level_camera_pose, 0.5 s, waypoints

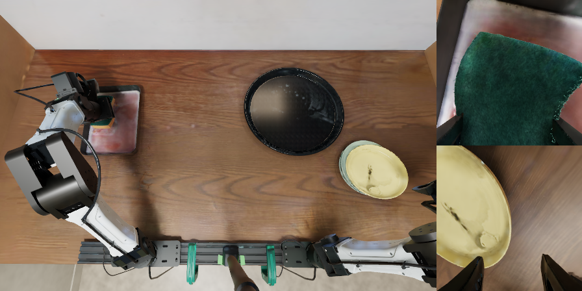R 559 663 92, -12 97 20, 48 23 -85, 42. L -403 732 392, -10 89 44, 97 -2 26, 54. Camera 789, 0 94 34, 100 0 0
R640666273488597520548523415042 L399683348490589544597498526054

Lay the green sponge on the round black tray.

R640666273488597520548523415044 L399678349488588547596500526040
